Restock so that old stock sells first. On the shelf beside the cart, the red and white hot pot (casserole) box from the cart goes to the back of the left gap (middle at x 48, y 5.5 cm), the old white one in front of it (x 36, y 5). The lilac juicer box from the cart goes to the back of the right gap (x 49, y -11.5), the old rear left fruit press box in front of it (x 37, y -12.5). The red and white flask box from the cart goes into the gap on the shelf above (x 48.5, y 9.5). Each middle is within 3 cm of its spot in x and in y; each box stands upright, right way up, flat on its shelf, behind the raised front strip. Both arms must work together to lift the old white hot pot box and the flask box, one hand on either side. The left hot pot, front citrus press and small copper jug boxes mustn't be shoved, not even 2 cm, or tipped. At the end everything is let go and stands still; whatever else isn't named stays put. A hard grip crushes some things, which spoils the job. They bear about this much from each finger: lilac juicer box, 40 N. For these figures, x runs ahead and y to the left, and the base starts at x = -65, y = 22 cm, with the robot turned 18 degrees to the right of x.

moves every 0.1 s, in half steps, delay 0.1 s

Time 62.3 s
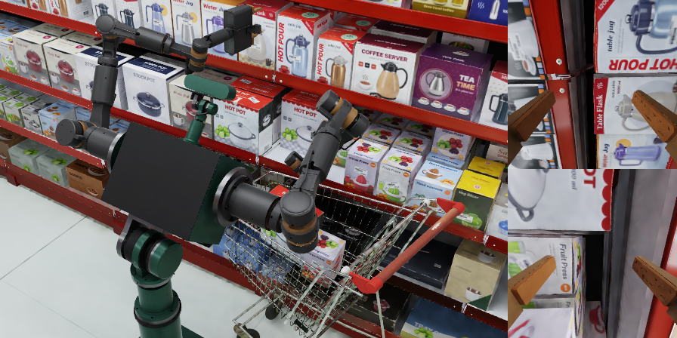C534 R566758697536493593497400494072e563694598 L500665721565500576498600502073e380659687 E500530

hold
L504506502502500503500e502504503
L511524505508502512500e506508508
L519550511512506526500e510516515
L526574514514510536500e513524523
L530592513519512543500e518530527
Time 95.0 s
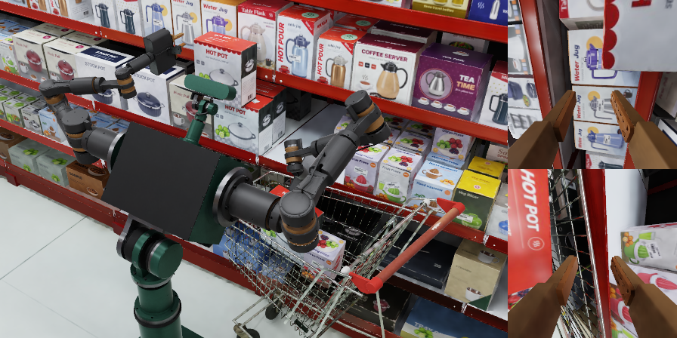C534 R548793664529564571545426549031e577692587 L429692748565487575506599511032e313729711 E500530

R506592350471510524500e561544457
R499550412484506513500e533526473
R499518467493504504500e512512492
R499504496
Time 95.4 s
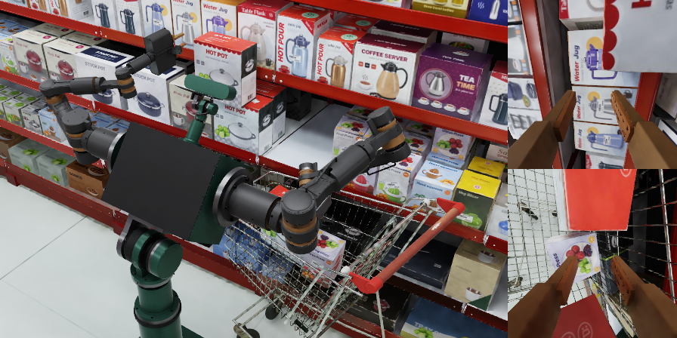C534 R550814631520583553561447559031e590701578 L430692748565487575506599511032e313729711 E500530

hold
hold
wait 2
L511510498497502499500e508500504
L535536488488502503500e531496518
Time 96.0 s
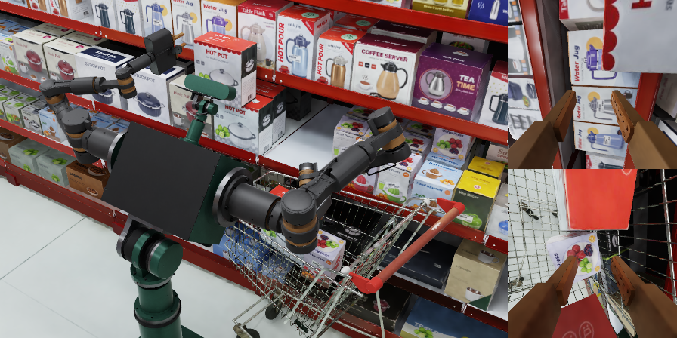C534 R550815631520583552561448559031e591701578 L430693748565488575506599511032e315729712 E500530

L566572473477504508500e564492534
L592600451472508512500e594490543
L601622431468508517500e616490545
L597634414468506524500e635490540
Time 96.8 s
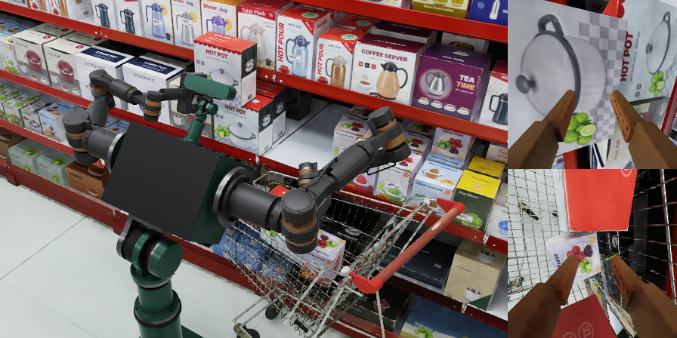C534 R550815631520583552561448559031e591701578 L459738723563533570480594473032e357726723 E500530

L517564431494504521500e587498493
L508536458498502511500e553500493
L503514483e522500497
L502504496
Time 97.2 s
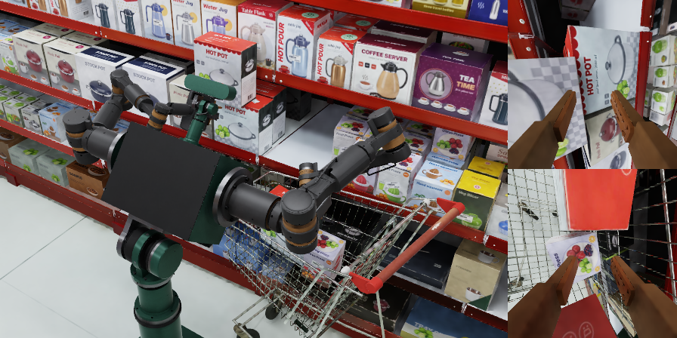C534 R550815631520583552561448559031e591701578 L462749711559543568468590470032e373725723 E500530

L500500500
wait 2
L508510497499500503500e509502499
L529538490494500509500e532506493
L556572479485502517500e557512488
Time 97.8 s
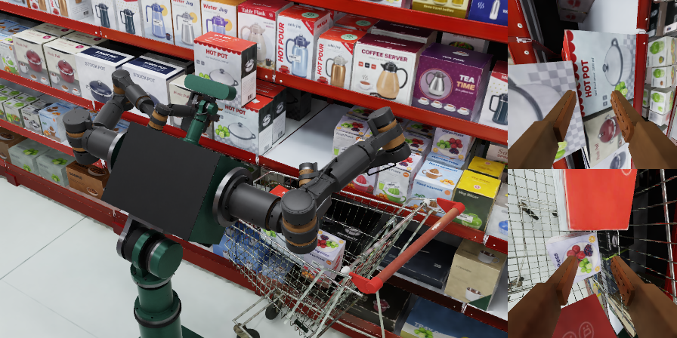C534 R550815631520583552561448559031e591701578 L463750710559544567467590470032e374725722 E500530

L576602466479504523500e578518480
L587622450476504525500e597524469
L588632434474502527500e607528458
L582634421474500527500e610530449
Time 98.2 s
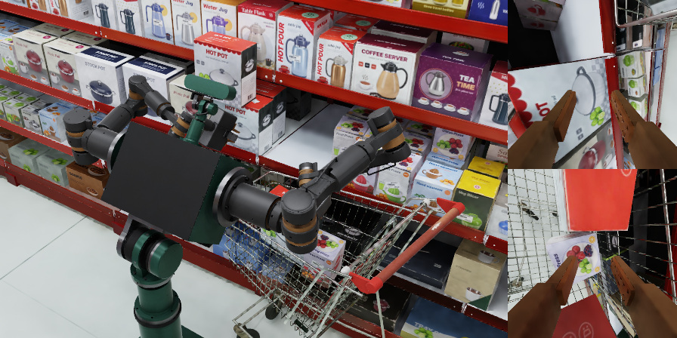C534 R550815631520583552561448559031e591701578 L477771704551562559453578459032e389729718 E500530

L575628414475500524500e603532441
L565612414476500521500e590530440
L551592421481500518500e575526443
L538566434486500512500e556520453
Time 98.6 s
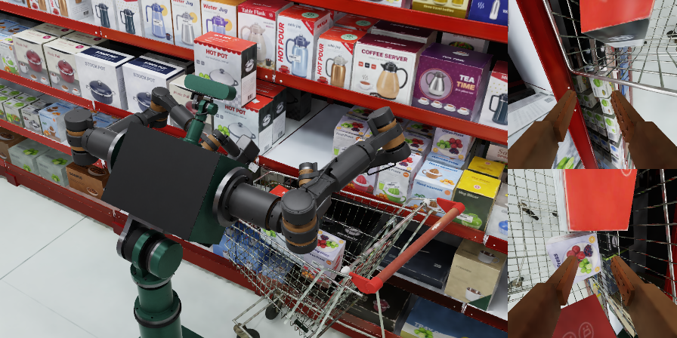C534 R550815631520583552561448559031e591701578 L495800685537582544440557444032e411735706 E500530

L523538458492500506500e533512471
L509514484e512504489
hold
hold
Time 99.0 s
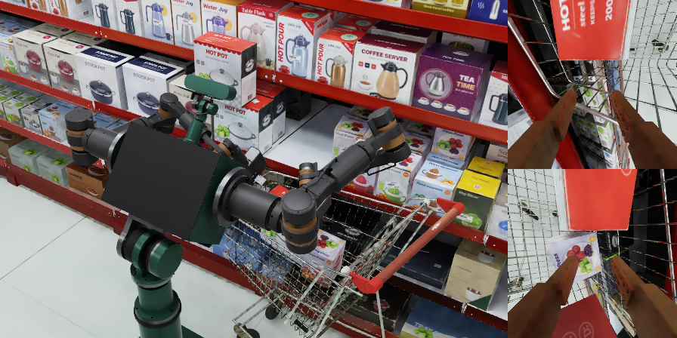C534 R550815631520583552561448559031e591701578 L499807678534585540438552441032e418738700 E500530

hold
hold
R502510506500500500520 L504510502498498501519
R503518512500500500520 L509520506498498501519
R503522515500500500512 L510526508500500500511
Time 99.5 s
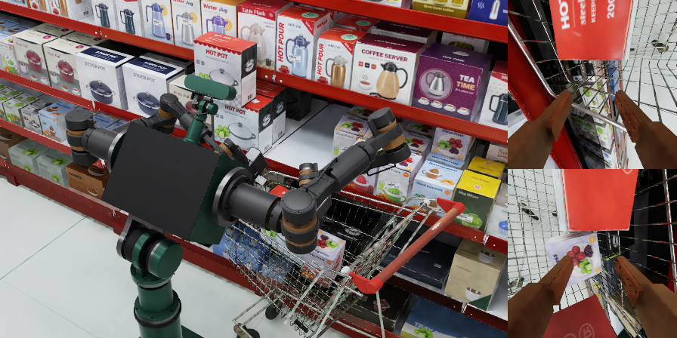C534 R550816632520583552562448559044e591702579 L499808679533586539438551440045e418738700 E500530

R501524516 L510526508
R503524515 L510526508
R503522515 L512524507
R502514511 L507516503
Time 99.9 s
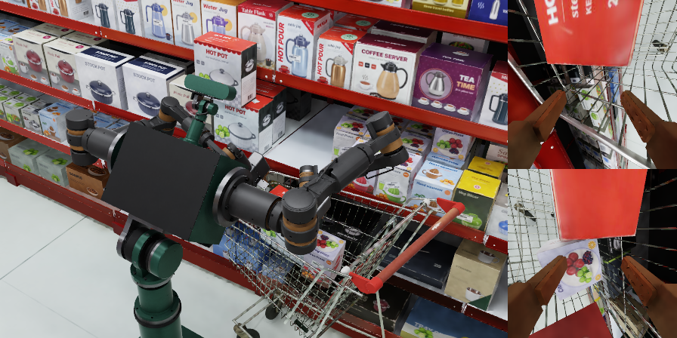C534 R550820636520583553562448559051e590706581 L501814680533586539438551440051e419741699 E500530

R503514508 L505514504
R504518509 L506518508
R505520511 L506520508
R504516509 L506518508
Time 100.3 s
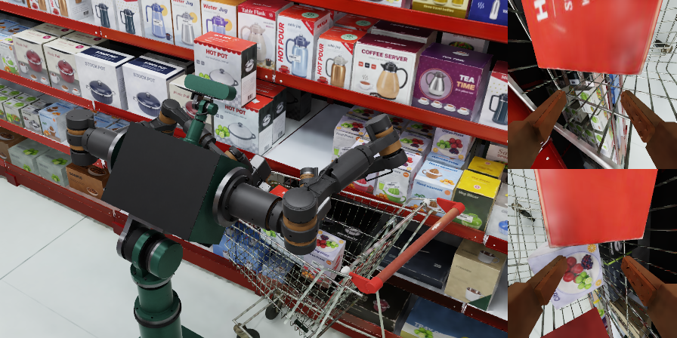C534 R551823637520583553562448559051e590709582 L503817681533586539438551440051e419743699 E500530

R503514508 L506516508
R503514508 L505514504
R503512508 L505512504
R503510505 L503512505
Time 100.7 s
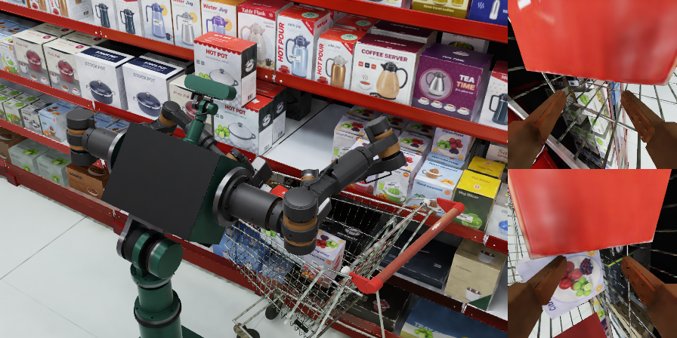C534 R552827640520583552562448559051e590712583 L504821683533586539438551440051e419745698 E500530

R503510505 L503510505
R502508506 L502508503
R499504506 L504504499
R496502505 L507504496
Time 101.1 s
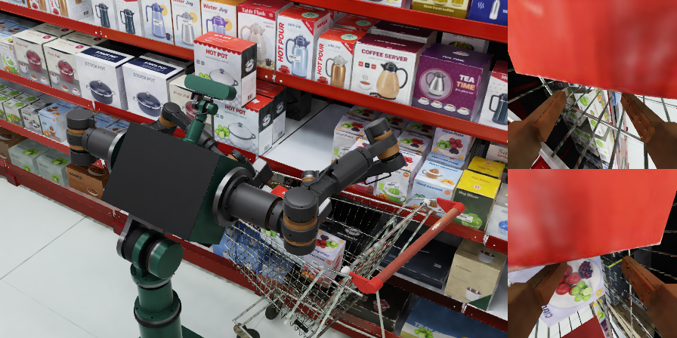C534 R553828641520583552562448559051e590713583 L505822684533586539438551440051e419746698 E500530

R494502506 L507504496
R494502506 L505502497
R496502505 L505502497
R497500502 L505502497
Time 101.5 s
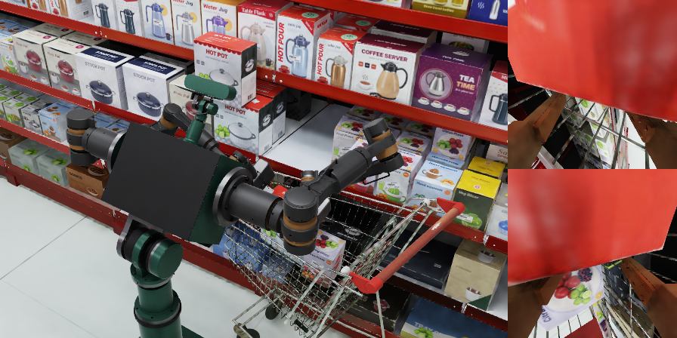C534 R552829642520583552561448559051e589714584 L506823683533586539438551440051e420746697 E500530

R497500502 L502502496
R495500503 L502500496
R495500503 L503500498
R496500505 L503500498
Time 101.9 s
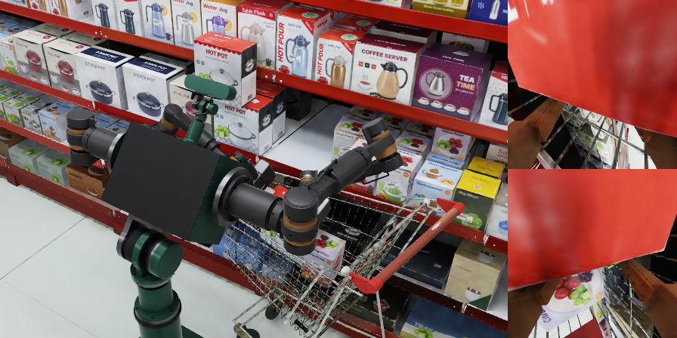C534 R552829642521583552561448559051e589714585 L507823682533586539438551440051e421746696 E500530

R496498505 L502500496
R495498503 L504500495
R493500504 L504500495
R493500504 L504500495
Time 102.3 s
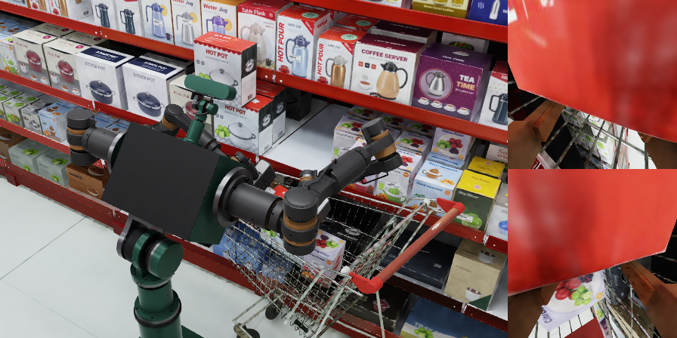C534 R552829642521583551562448559051e588714585 L507823682532586540438551440051e422746695 E500530

R493498504 L504500495
R493498504 L504502495
R493498504 L505502497
R495500503
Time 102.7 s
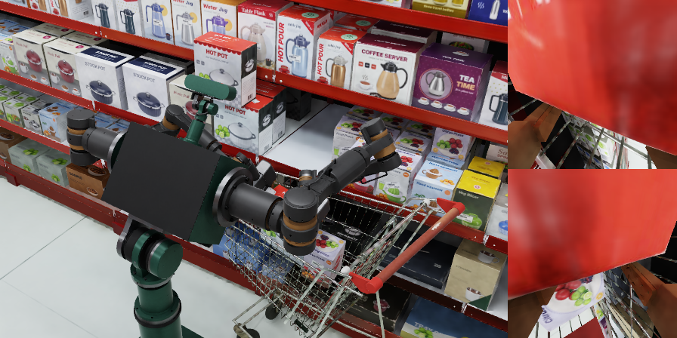C534 R552829642522583551562448559051e588714586 L508824683532586541438551440051e423746695 E500530

R497500502
R497498502
R497498502
R497500502
R497500502
R497498502
R497498502
R492500506 L504500492
R488498511 L509500489
R492452503 L507454488
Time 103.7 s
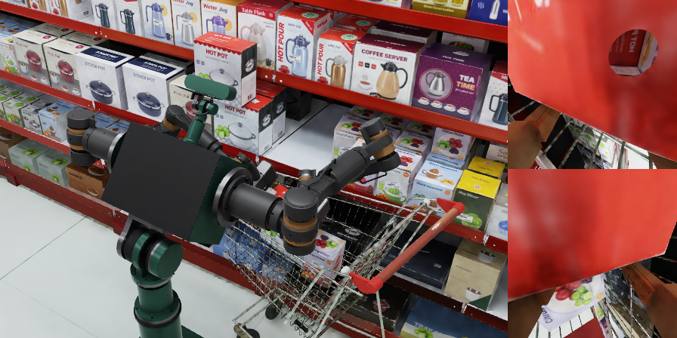C534 R551829642522583551562448559051e588714586 L508824683531586541438551440051e423746694 E500530

R494406492 L503408486
R496384498 L502388489497500499500
R495382503500498500500 L500390493494500499500
R494384509497496499500 L498392497495500496500
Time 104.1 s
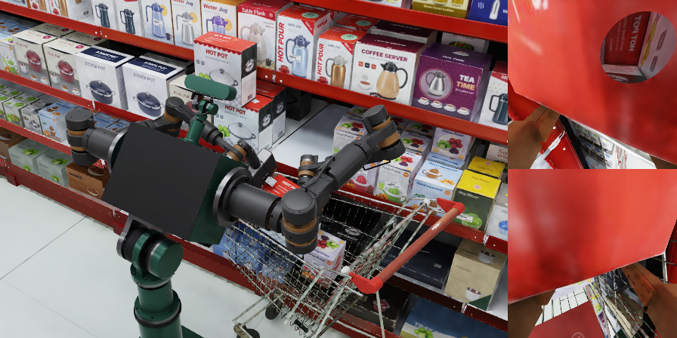C534 R551812640522584549562449560051e587699581 L507808681529587539437548439051e424737695 E500530

R493386512496498501500 L494396502495498496500
R491386511496498501500 L495398503493498497500
R490386514497498499500 L495396503492498496500
R490386514497498499500 L494396502492498496500
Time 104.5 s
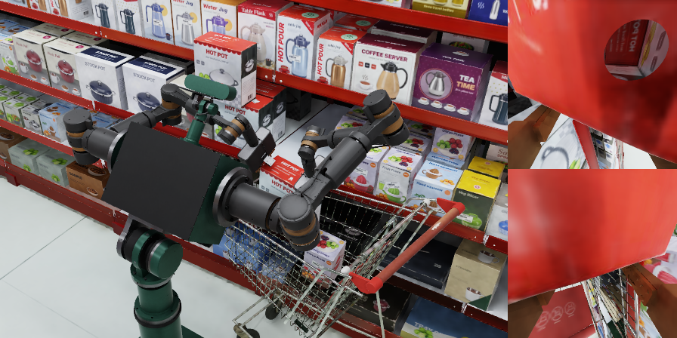C534 R549792641521587545561452563051e585684572 L506789681529589536438546436051e422727698 E500530

R489386512496496501500 L492398503493498497500
R488392515 L493402504493496497500
R491398518498498501500 L494406506493496497500
R489414524498496501500 L492420510496496498500
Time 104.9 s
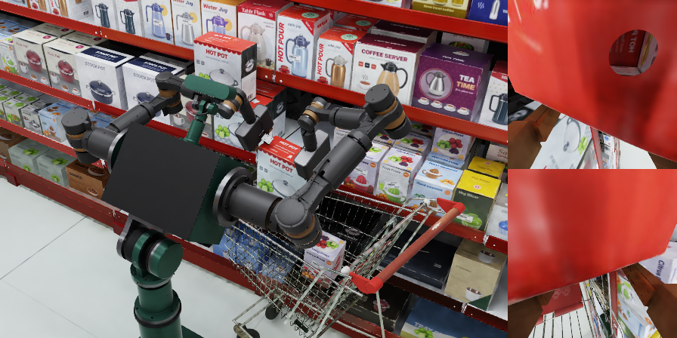C534 R548770642521588542559454567051e583674564 L504769682530590532440543433051e419717700 E500530

R488426532500494500500 L491430516498496497500
R487430542500492500500 L488434525499494498500
R485432553501492502500 L486434533499490498500
R484428566504490502500 L483428543499488498500
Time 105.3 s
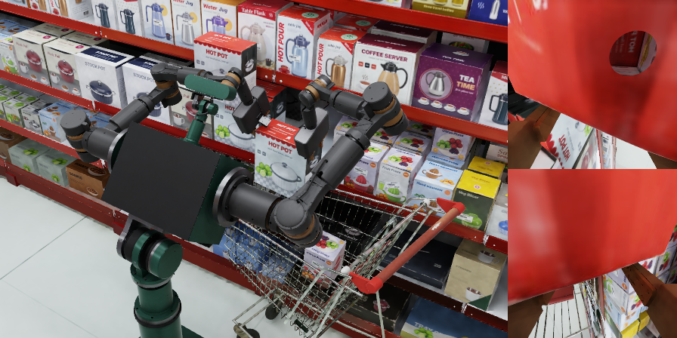C534 R547752650520589541555455571051e580671564 L501752687529591531444542429051e416708700 E500530

R482424574503486501500 L480422549501488497500
R485450549501492502500 L488448529501492497500
R489480519 L497478509
R492492506 L500494500
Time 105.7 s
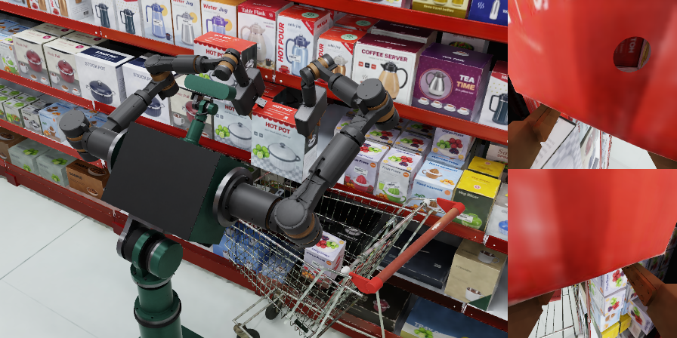C534 R546741661517589543550455574051e577671569 L497741695527590534449543425051e412702701 E500530

R492496503 L502496496
R494496502 L502498496
R494496502 L502498496
R494496502 L502498496
R494496502 L502498496
R493496504 L502498496
R492496503 L503498498
R497500514 L506502508
R501504523 L509504518
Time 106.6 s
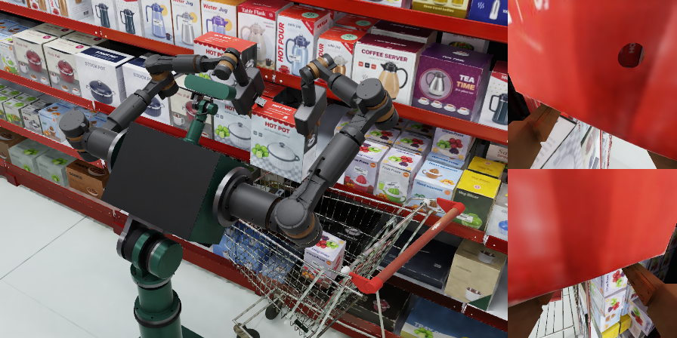C534 R546741662517589542550455574051e576671570 L497741696527590534449543425051e412702701 E500530

R502504528 L510506522
R502506528 L510508522
R502506528 L510508522
R502504528503498501500 L510508522
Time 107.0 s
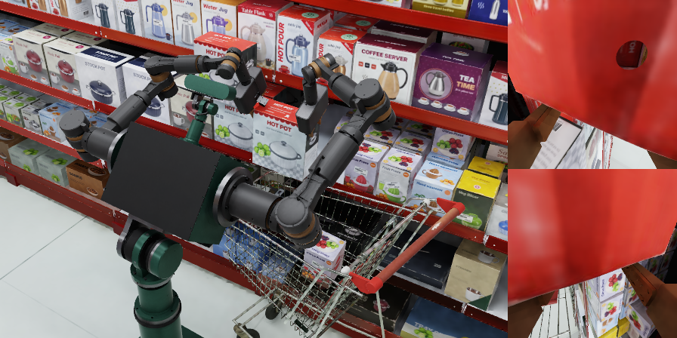C534 R548742667517589542550455574051e576674573 L498742701527590534449543425051e412703702 E500530

R499504527 L510508522
R501506526 L509508521
R503506527 L512506521501498497500
R504502528 L513504520
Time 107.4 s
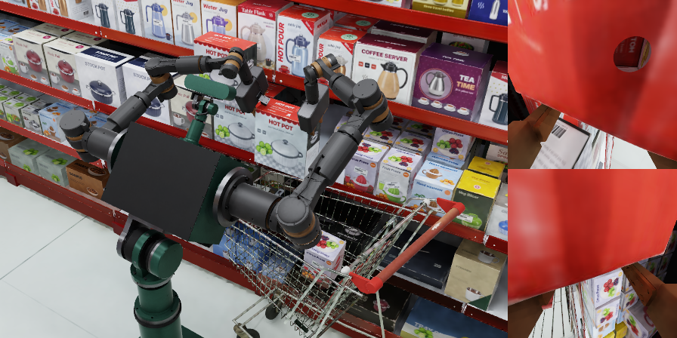C534 R549744673517589543550455574051e575676577 L500744706527590534450543425051e412705702 E500530

R504502528 L513504520
R503504527 L514504522
R505504526 L516506521
R506502527 L515506519
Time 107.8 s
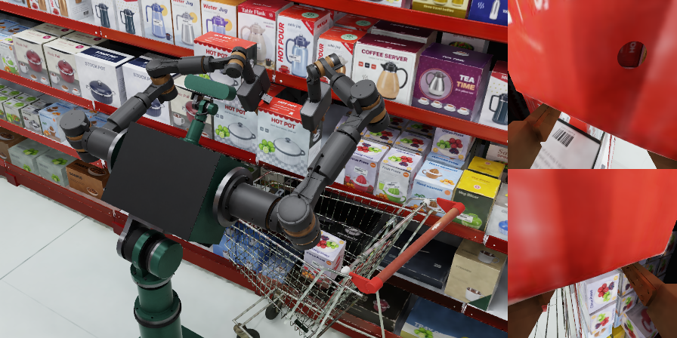C534 R552745678517589543550455574051e574679580 L503746711528590534450544425051e413706702 E500530

R504502528 L515504519
R505502526 L515504519
R507502524 L517504518
R508500526 L519502518
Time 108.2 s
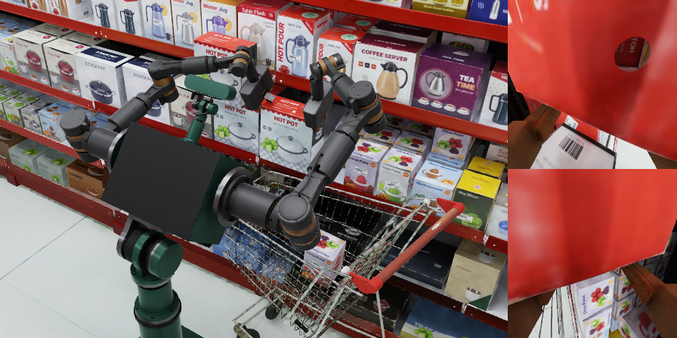C534 R555746683517589543550454574051e573681583 L505747717527590534450544425051e414707701 E500530

R508502526 L518502519
R508502526 L517502518
R508500526 L518502517
R508500526 L519502518
